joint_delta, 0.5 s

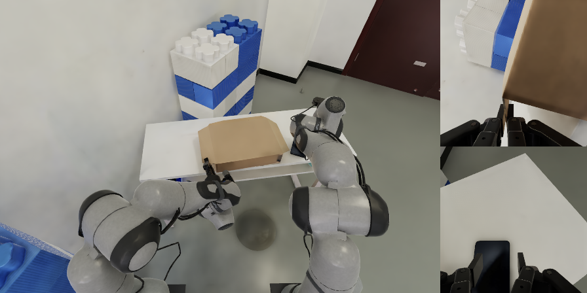R joints 32 19 -49 -105 15 148 0, 727 -476 897, 49 -20 -85, -38 -92 0, 49. L joints 1 10 -41 -142 122 106 -79, 574 83 821, 97 25 -6, 1 -30 -95, 6. Camera -54 8 1706, 63 1 -78, -1 -100 -1

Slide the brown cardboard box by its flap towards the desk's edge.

R500500500500500500500501 L503426495421524540439494
